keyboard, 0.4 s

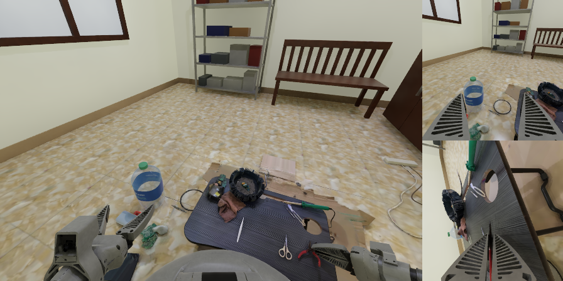R 403 694 315, -62 55 55, 33 83 -45, 7. L -230 433 302, 0 34 94, 100 -3 1, 119. Base. Camera 727, 0 55 84, 100 -1 0

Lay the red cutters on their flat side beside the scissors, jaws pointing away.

R> f5 x6
